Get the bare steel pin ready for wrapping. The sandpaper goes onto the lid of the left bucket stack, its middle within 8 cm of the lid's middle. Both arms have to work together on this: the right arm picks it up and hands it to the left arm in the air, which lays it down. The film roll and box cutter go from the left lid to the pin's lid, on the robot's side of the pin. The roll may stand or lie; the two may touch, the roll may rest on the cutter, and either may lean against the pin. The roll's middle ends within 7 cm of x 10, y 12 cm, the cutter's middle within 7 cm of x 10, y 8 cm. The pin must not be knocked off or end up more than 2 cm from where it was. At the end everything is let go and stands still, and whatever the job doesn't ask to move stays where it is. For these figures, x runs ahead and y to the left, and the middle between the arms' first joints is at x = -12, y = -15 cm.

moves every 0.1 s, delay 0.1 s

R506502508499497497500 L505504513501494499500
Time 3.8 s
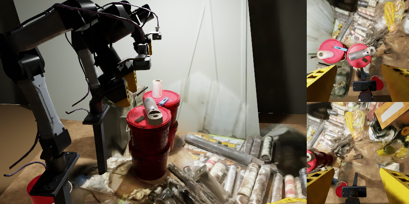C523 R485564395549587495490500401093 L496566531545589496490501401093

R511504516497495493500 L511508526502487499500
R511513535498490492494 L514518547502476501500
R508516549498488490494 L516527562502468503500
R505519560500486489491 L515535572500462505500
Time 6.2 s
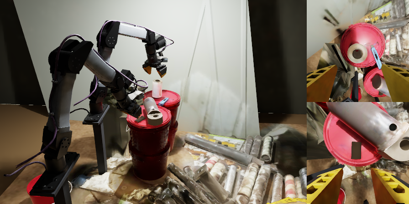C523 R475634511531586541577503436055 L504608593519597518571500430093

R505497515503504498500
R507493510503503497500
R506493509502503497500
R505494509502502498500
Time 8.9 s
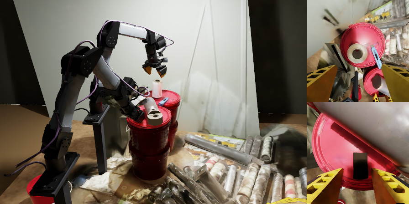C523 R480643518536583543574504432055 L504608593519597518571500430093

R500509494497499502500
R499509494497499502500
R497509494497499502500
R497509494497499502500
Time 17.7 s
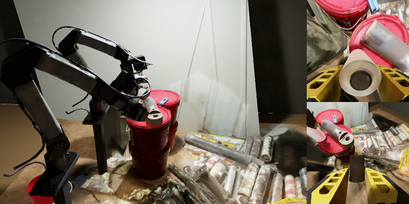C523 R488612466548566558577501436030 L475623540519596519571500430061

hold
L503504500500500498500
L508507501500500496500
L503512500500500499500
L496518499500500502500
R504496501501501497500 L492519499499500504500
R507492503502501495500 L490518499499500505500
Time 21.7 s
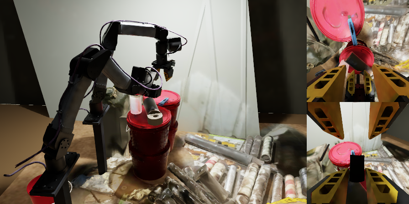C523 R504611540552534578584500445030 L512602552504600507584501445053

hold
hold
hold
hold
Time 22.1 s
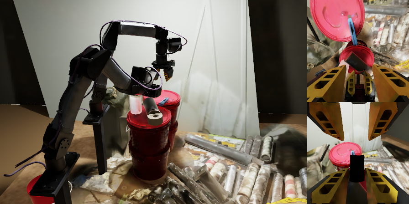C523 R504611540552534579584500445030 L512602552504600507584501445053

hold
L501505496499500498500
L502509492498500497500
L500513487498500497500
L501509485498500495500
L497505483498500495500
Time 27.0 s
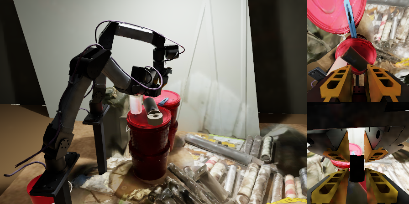C523 R504611540551534579584500445041 L507609545502600502584500446030

R493493491501499499515 L497501499500501502500
R487480485504498498500 L495505498499501504500
R476470468504496499500 L502501508499501504500
R469451458506494498500 L510496518
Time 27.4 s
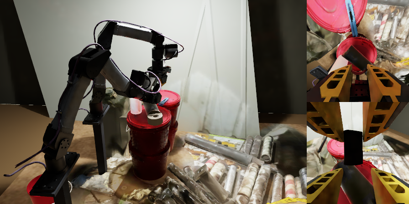C523 R499620532549546574583500445056 L505608544500600502584501446030

R468446446507491499500 L516504542498500501500
R472452439506488501500 L518518560497501500500
R475466434503486502500 L507535569495502505500
R474477433501484504500 L504539571493504506500
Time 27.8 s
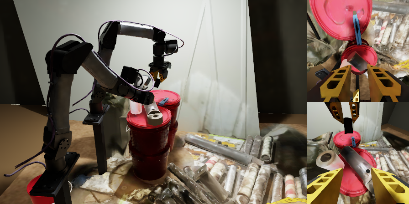C523 R491610508545549575584504447056 L506608562500600501587501450030

R472480434501482504500 L505539569492506506500
R470479435502481503500 L503538567490507506500
R469477436502480502500 L503547559488507507500
R468478436503480502500 L502557551485506508500
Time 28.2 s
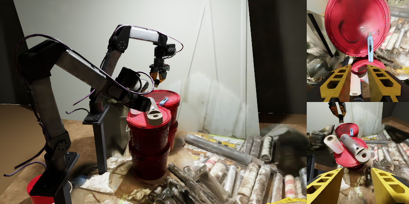C523 R486607482537555575587508451056 L507617586495600495587502451030

R469479440502480501500 L505565533484506508500
R469483443502481501500 L507568519484505508500
R478483458501483496500 L507557506487505506500
R492477471501485488500 L507546502491504503500
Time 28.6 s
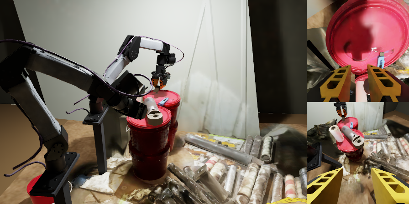C523 R481606458529561574589512456056 L508634598488598484585502448030

R498472491504486486500 L504531498494503502500
R500472503506488486500 L503522497495502501500
R499474509507490489500 L504519498496501501500
R502474509507492490500 L503520497496501501500
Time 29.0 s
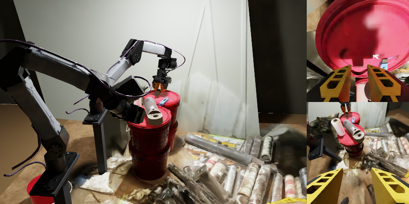C523 R480606454526561574592507462056 L509636598488598483584501447030

R503474509507493490500 L502521497496501502500
R504474509507494490500 L501522496495501502500
R504477508507495492500 L501520497496501502500
R503483506506496494500 L501513497497501501500
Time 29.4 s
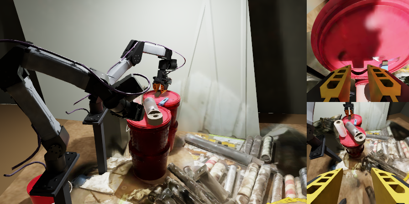C523 R480602455526558577594504465056 L509640597486597480584501446030

R504490504504498496500 L501505499
R503495502502499497500 L501504499
R503497501 L501504500
R502499500 L501504500
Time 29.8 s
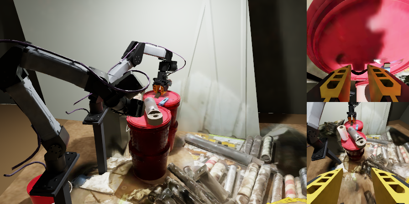C523 R480599456526554580595502468056 L509640597486597480584500445030

L501504500
L501504500
L501503500
L501503500
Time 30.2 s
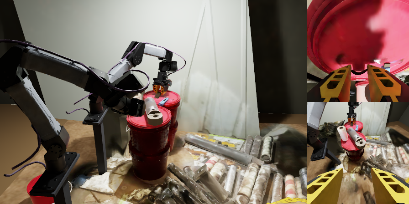C523 R481599456527554580595501468056 L509640597486597480584500445030

L503504502501499499519
L505505504502499498519
L508493509508500495511
L511478514514500491500
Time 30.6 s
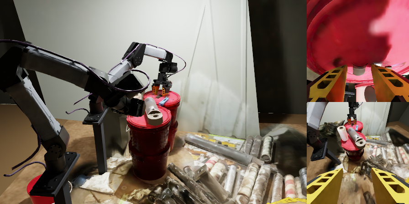C523 R481599456527554580595501468056 L510642597486597478584500446048

L514461507521498487500
L516444501527496483500
L520441479530492482500
L525443463531488481500
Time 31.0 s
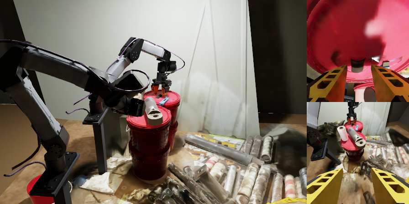C523 R481599456527554580595501468056 L510637592495599489584498446048

L523458455528486483500
L519472457524484486500
L509481469518483491500
L499483477513484495500
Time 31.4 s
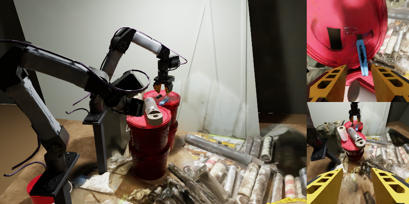C523 R481599456527554580595501468056 L515631570503600504587500450048

L498480494511487495500
L498478505511490494500
L500477511510492494500
L500477511510494494500
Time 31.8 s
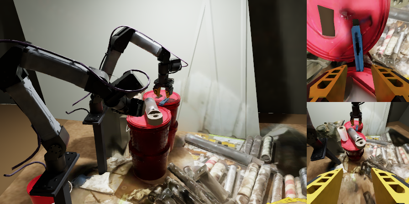C523 R481599456527554580595501468056 L514632566502600506590501457048

L500477511510495494500
L500477511509495494500
L501479510508496495500
L501485507506498496500
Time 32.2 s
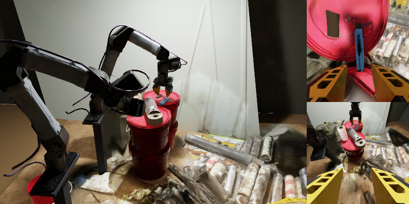C523 R481599456527554580595501467056 L514628568504599511592501460048

L500493504504499498500
L499499502
hold
hold
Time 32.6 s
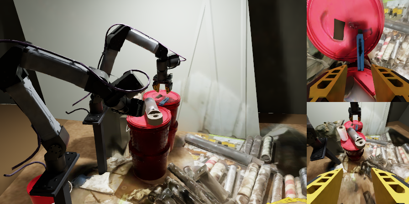C523 R481599456527554580595501467056 L513627569505599515592501461048

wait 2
L497506496492500504500
L493512492485500508500
L499520496480500509500
L504529502477500510500
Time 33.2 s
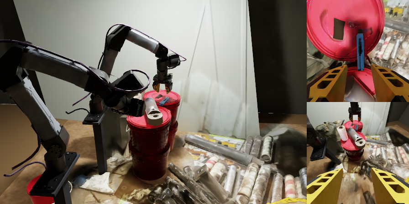C523 R481599456527554580595501467056 L514627569504599511593500462048

L509536507481501507500
L511537507485502504500
L505531500489503503500
L501527497491503503500
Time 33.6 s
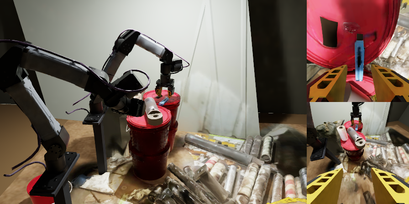C523 R481599456527554580595501467056 L517637573498600499593501464048

L500519496493503502500
L500515497494502501500
L500513497494502501494
L499513497494502502494
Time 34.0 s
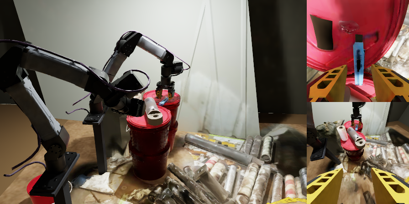C523 R481599456527554580595501467056 L517639573498600498593501463046

L499513497494502502488
L499513497494502502488
L499511497495501502488
L501504498497501500488
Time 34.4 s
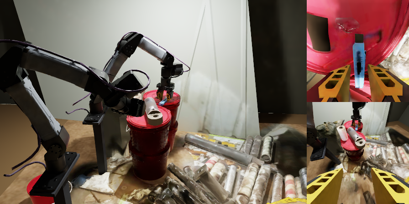C523 R481599456527554580595501467056 L516642572496600494593502462029

L502498499498500499488
L501499500499500500488
L500499500500500500494
L499499500500500501494
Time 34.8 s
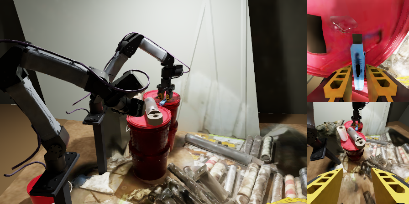C523 R481599456527554580595501467056 L517642572498600493592500462024

L498500499500500501494
L498500499500500501504
L498500499
L498500499
L498500499
L498500499
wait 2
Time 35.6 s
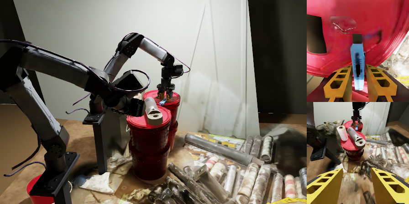C523 R481599456527554580595501467056 L517642572497600493592500462024

hold
L493488497502507502500
L487477495503514503500
L486455492505527501500
L488434491508537496500
L492418487510547490500
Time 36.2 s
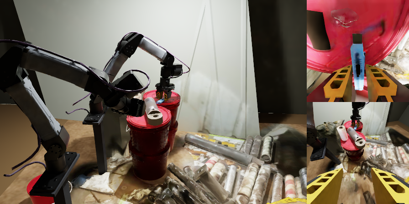C523 R481599456527554580595501467056 L514636570494600494584502446024

L494415484510552487500
L489431477509555489500
L484449471508556492500
L476471460507557496500
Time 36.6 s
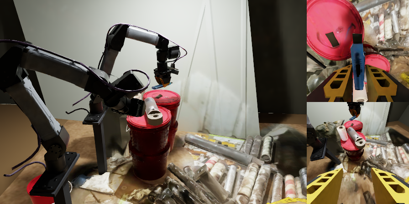C523 R481599456527554580595501467056 L513612565508600502547498412024

L471484452507557499500
L468491447507557500500
L468492446507557499500
L467493447507556499500
